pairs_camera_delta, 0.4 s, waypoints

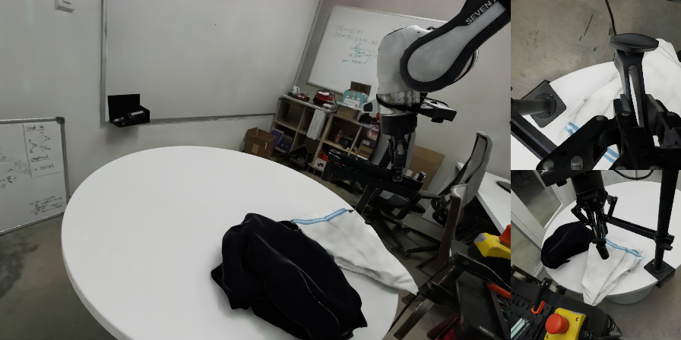R 368 15 646, 16 94 30, -35 34 -87, 19. Camera 408, 27 -88 -40

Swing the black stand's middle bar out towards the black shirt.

position x=-79 y=+33 z=-131 rotation rx=-6.9 ry=+32.6 rz=+23.8 grip=-19
